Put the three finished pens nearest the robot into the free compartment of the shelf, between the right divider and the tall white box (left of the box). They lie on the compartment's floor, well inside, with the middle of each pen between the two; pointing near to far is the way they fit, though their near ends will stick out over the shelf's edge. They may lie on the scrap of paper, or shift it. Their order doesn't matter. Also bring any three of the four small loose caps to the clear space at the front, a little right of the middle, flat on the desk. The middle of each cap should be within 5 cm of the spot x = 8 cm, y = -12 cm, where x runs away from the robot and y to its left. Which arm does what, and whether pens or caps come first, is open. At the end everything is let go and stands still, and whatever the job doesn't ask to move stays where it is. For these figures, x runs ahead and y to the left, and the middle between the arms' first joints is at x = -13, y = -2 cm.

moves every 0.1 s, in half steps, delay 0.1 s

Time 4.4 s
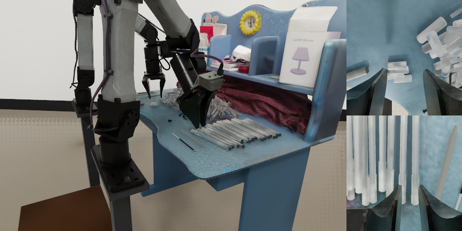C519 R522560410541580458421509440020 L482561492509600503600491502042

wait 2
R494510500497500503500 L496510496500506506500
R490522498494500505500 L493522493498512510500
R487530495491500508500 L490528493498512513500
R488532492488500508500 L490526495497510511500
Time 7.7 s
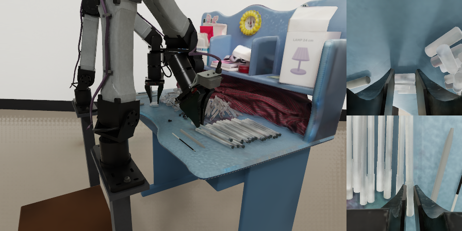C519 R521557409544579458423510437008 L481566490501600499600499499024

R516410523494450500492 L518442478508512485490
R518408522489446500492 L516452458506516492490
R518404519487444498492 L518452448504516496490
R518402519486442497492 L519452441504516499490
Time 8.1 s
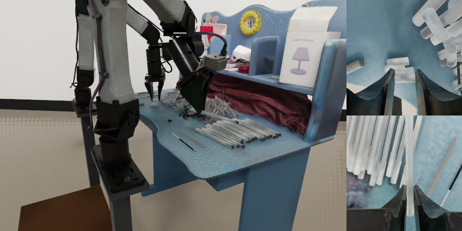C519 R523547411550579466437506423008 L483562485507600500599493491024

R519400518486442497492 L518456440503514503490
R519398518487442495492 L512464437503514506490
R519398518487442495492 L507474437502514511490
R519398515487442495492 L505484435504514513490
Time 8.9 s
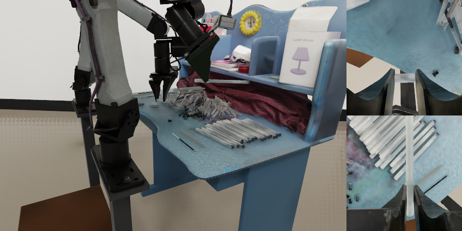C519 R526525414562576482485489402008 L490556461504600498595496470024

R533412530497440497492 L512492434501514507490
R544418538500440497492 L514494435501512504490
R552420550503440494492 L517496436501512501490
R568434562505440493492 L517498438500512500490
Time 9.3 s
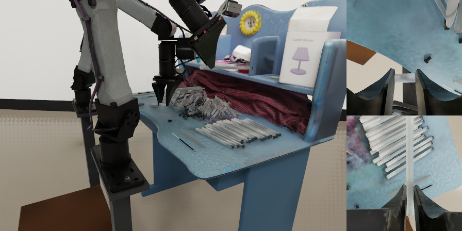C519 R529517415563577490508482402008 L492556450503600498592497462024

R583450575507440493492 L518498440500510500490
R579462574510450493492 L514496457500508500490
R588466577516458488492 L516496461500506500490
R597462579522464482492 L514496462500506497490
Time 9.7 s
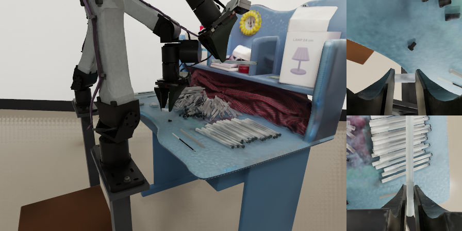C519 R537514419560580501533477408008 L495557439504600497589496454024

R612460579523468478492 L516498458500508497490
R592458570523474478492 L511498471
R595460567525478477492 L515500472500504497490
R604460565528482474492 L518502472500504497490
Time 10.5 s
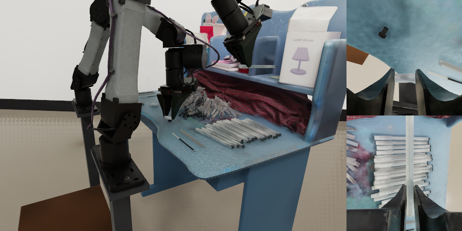C519 R557519427560579510544478413008 L498560429504600497585495448024

R608482564525490477492 L515512478501504501490
R593476556523492478492 L512510483
R573480550521492481492 L509508489
R562476549521492481492 L506506495501502501490
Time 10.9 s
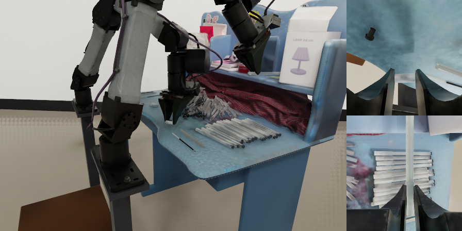C519 R565524429560579511544478413008 L499563426503600497584496446024

R562478549519492482492 L507506493
R559484546519494485492 L507508493
R556476543519494485492 L506504495
R552478539519494485492 L506502495501500499490
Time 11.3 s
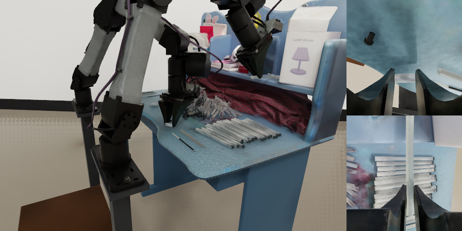C519 R568527431560580511544478413008 L499565426501600498584498446024

R548484537518494487492 L507502496503500500490
R547488536516494488492 L507506496
R547492536515494489492 L506506497
R545496534514494492492 L506506500501500501490
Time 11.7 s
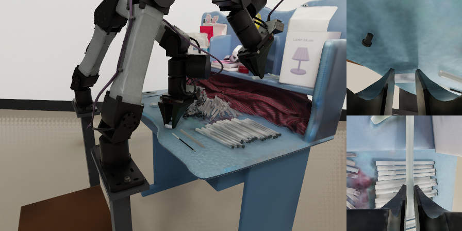C519 R570528432560579511544479413008 L498566425500600498584499446024

R544498533514494492492 L506504500
R540494531514494492492 L506504500
R538488530516494491492 L507500499
R536488530516494491492 L507500499
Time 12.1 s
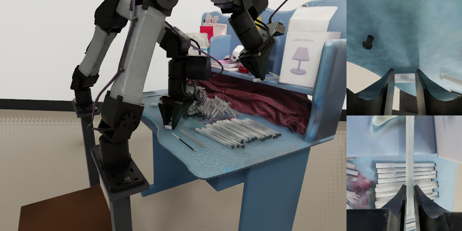C519 R571529433560579511544478413008 L498567425500600499584499446024

R536488530516494491492 L507500499
R536488530516494491492 L507500499
R536488530516494491492 L506500500
R533488527513494491492
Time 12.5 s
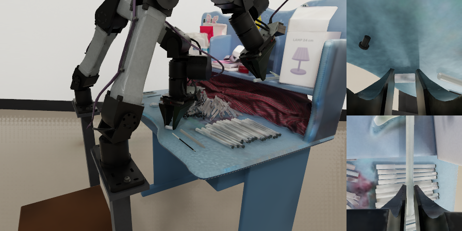C519 R572529433560579512544479413008 L499567425500600498584499446024

R525486524510494490492
R516486518507496493492
R511486512506498495492
R508486506503500494492
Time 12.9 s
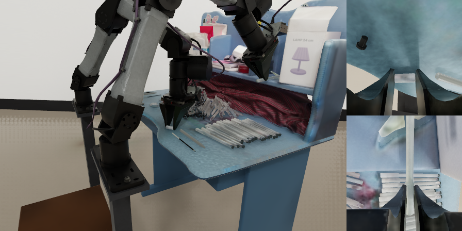C519 R574530436561578516546482413008 L499567425500600498584499446024

R506488503
R506488500
R503488500
R501490499
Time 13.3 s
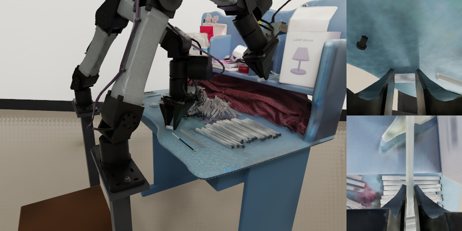C519 R575529437561577517546483413008 L499567425500600498584499446024

R501492499
R500494500
R499494499
R499496499
R499496499
R499496499
R499496499
R500496497
R500496497
R500496497
R500494497500500500514 L500498500500500500514
R500492497501500499510 L500498500500500500513
R492472494503500494508 L504484499499500496512
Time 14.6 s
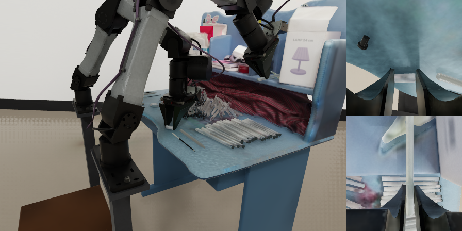C519 R575529437562577517546483413014 L499567425500600499584500446030

R485450492507500490500 L509470498498500491500
R463436480509504489500 L508458500495498488500
R440430468509508492500 L510446505493496487500
R443450468506508495500 L510444505495496486500
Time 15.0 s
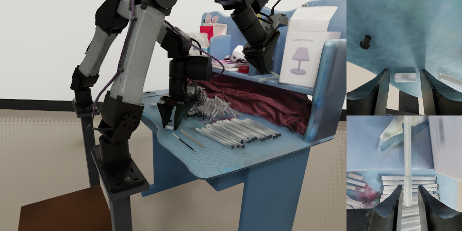C519 R574522435565573519545483412018 L499567425499600499584500446036

R432488470503516503504 L505436514494494484500
R418532467499524514500 L502436526494492484500
R415554464496528520500 L499440531495488486500
R415558461501538518500 L497446549496482487500
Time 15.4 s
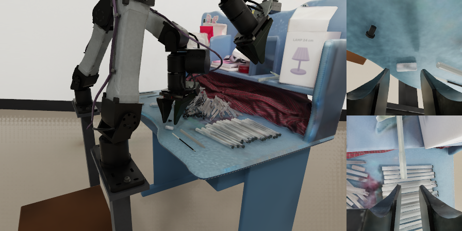C519 R566517432569571517538485409021 L499562426502600497584497447036

R418558456504546516500 L490452563496478490500
R420560454507554513500 L484458577499474493506
R425562457508558512500 L485460584500472492506
R431564458508560509500 L484464583500472492506
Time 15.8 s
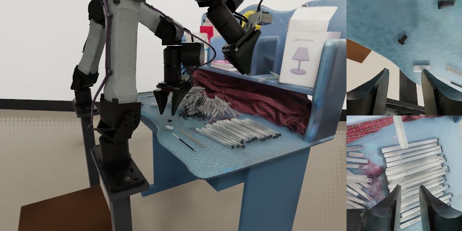C519 R556524428567574506520489403021 L496558436502600498589497455040

R434564458508560509500 L481470586500472492500
R434564455508560506500 L481474586502472490500
R437560455508562506500 L482478587502472490500
R435560454507562505500 L487482586502474487500
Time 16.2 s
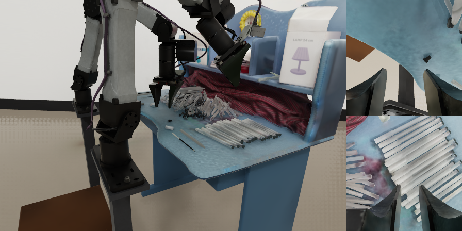C519 R549533425566575493494496400021 L491557450500600499595500469043

R434560452505562506500 L488486584503474486500
R431566449504562507500 L490492586502476485500
R431570446502560509500 L495494586502478482500
R430574445501560510500 L500498585504478480500
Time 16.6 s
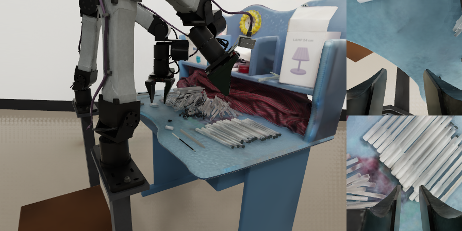C519 R543538424564575484470504405021 L487557462497600499598502481043

R429576443500560511500 L501500584504482477500
R429578443498560513500 L501502578504486477500
R431576444494554514500 L503500571505488479500
R437568444490546515500 L511496556505492479500
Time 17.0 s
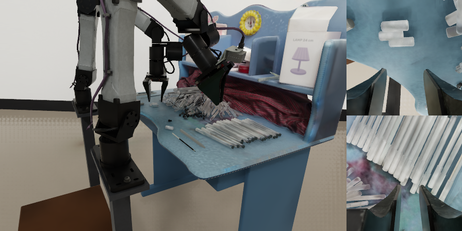C519 R537546421557578474444514419021 L483560476498600499600502497043

R441562445488540514500 L512494543505496479500
R443556447487536515500 L511494536506498480500
R440556447485530516500 L510492532506498480500
R441552448484526518500 L512492530506498480500
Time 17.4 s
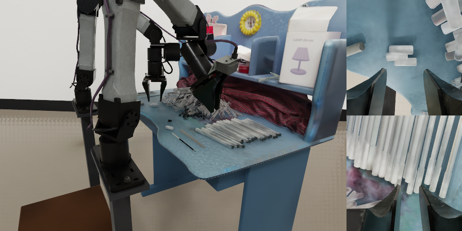C519 R533551419552579468430518431021 L482561482500600499600500502043

R443546450482520519500 L512490525506500480500
R447542451482516519500 L512488525505500482500
R444542451482514522500 L512488525506498483500
R443544450482514522500 L512490527506498483500
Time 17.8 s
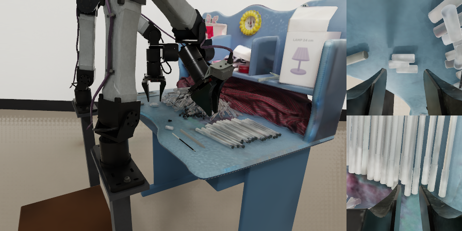C519 R532553418550580465424521438021 L481562485501600499600499504043

R441544451482514522500 L510490526506498483500
R442540452481510523500 L511490520506500483500
R447536454479508522500 L514488515506500483500
R449534454478504523500 L515486510506502483500
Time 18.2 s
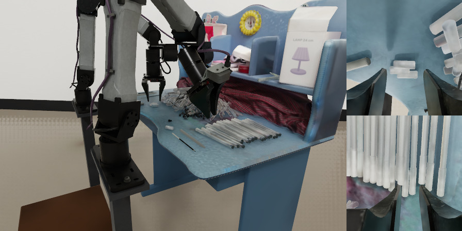C519 R531555418548580464421522443021 L481563487501600499600499506043

R449534454478504523500 L515486510506502483500
R449532454478502523500 L515486510506502483500
R449532454478502523500 L515486510506502483500
R455526457479502522500 L512488510506502486500
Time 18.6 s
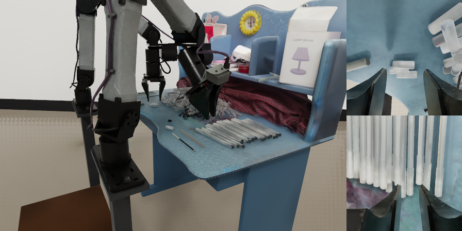C519 R530556417546581463420519443021 L481562487503600500600497505043

R466516466484502515500 L510492507505500490500
R477504475488500511500 L505500506
R485500484493500507500 L501502504
R493498490
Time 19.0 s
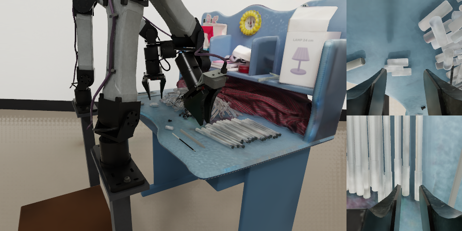C519 R526559414540581457419511443021 L482561488508600502600492505043

R497498494
hold
hold
hold
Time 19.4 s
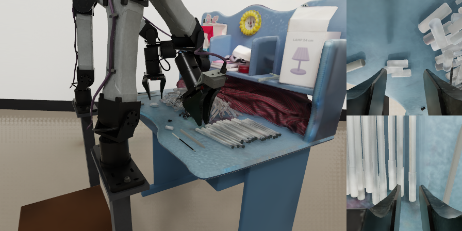C519 R524559412539581456418508443021 L483561489508600502600492505043

hold
R501512499497500503500 L495514494498508507500
R500524497491500505500 L492526491497516511500
R500524497491500505500 L492526491498516510500
R500526497490500507500 L492534491497512514500
R501520499493500504500 L490534493497506514500
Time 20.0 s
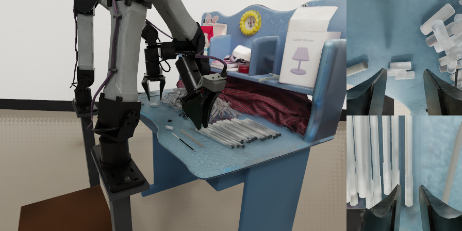C519 R524562411536580452418503443021 L482562489506600502600494500043

R501520499493500504500 L490536493495504515500
R501514499494500503500 L492530494497502514500
R503514500496500504500 L492530494497502511500
R501514499496500504500 L492528494497502511500
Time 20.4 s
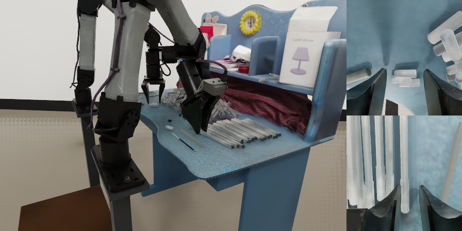C519 R523565410534579449418499443021 L481565488502600501600498499043

R501516499494500503500 L492530494497502514500
R501514499 L490528493497502514500
R501516499496500504500 L492524494497502511500
R500518497493500504500 L492524494497502511500
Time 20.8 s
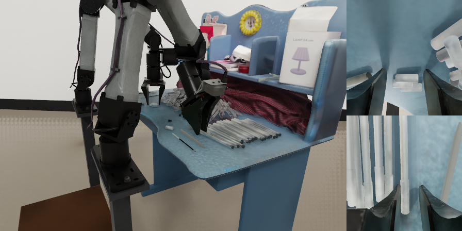C519 R523565410534579449418498443021 L480567488500600500600500499043

R500518497493500504478 L492524494497502511460
R500518497496500504478 L492524494497502511460
R497518497496500504490 L489524494498502513475
R497518497496500504492 L488524492498502513476
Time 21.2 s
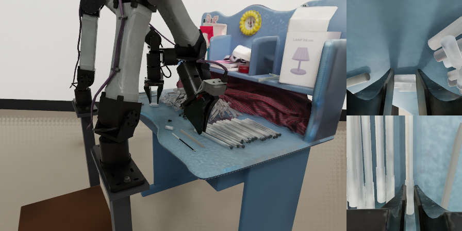C519 R523565410534579448418498443008 L481567488501600500600499499025

R497518497496500504492 L488524492498502513476
R497518497496500504492 L488524492498502513476
R497518497496500504492 L488524492498502513490
R497518497496500504492 L488524492498502513490
R497518497496500504492 L488524492498502513490
R497518497496500504492 L488524492498502513490
R497518497496500504492 L488524492498500513490
R497518497496500504492 L488524492498502513490
R497518497496500504492 L488524492498502513490
R497518497496500504492 L488524492498502513490
R497518497496500504492 L488524492498502513490
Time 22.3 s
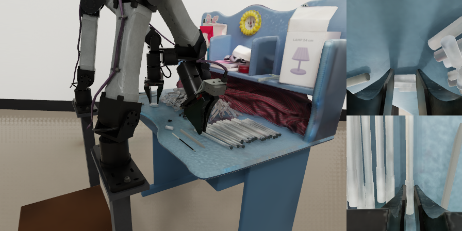C519 R523565410534579448418498443008 L481567488501600500600499499025

R497518497496500504492 L488524492498502513490
R497518497496500504492 L488524492498502513490
R497518497496500504492 L488524492498502513490
R497518497496500504492 L488524492498502513490
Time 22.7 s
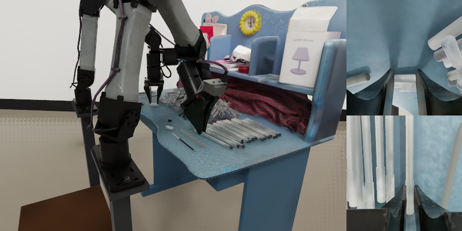C519 R523565410534579448418498443009 L481567488501600500600499499025

R501504501501500501492 L490516495498502510490
R504488504507500496492 L493508495498502507490
R509460513516498491492 L496500496500502503490
R516432520525496483492 L499492496500502500490
R519430523525496483492 L499492496
R518420522518480487492 L504478496502502493490
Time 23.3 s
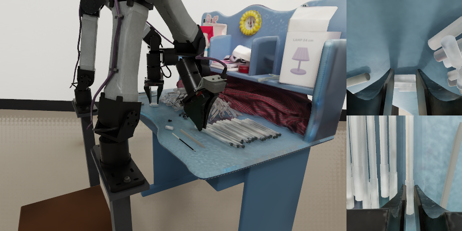C519 R524561411537580453418504443009 L481567488501600500600499499025

R516420518506464492492 L509464498502502487490
R516410518500450494492 L515456489503502486490
R518400519497444494492 L514456479503504489490
R522394521496440493492 L511464459500508497490
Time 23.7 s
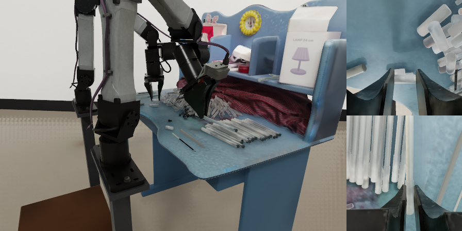C519 R524552413544582462427508432009 L483562488508600502600492498025

R523394522493438493492 L512466442500510503490
R523396519493436493492 L515466431498508507490
R523394519493436493492 L514468427498506510490
R522394518495436491492 L507476425497506514490
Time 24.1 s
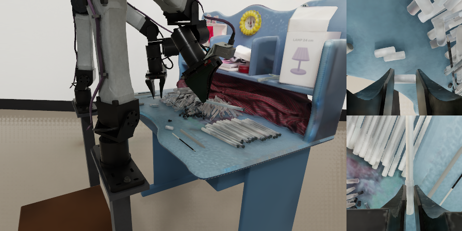C519 R526540415552581473449505414009 L486557481511599502599489490025

R522392521496438493492 L501486425498506518490
R520394522498438491492 L500496424498506521490
R523396522499438493492 L500502424498504521490
R526400522500438492492 L502506422499504520490
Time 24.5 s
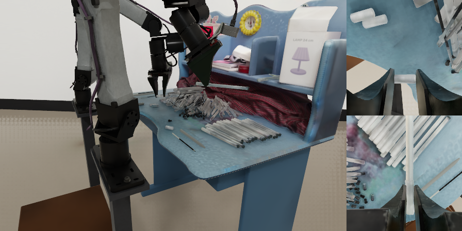C519 R527529417558581486476500403009 L489554469510600500598490483025

R530400527503438492492 L502506422498504518490
R536404533505438490492 L506510421498504515490
R541406538506438489492 L509512424498504513490
R553418549509436489492 L510516423498504510490
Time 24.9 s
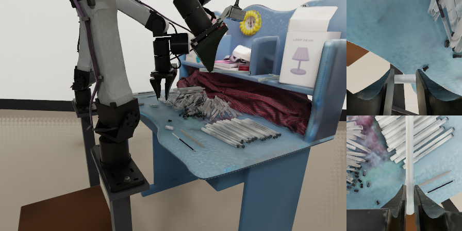C519 R529519419558582500504497400009 L492554458507600499597493478025

R563430559509436489492 L512518421497504508490
R582450568510442488492 L513518428498504507490
R595462579513448485492 L515518434497502506490
R604462580519456480492 L516518441497502503490
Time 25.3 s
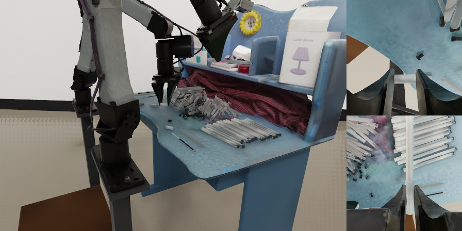C519 R535514423553584513530496405009 L494555447507600499596493473025

R613458581525466474492 L516520447
R619456578527476470492 L518524448497502503490
R624458576528484469492 L520526448
R606454565527488470492 L517522457
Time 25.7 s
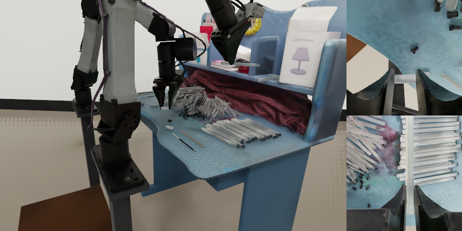C519 R546517429550584521542498409009 L495557442507600498595493470025

R607462562527492470492 L514524460500500503490
R611468561524494470492 L513528461
R619474564524494470492 L513532461500500503490
R604472556521494473492 L511530468
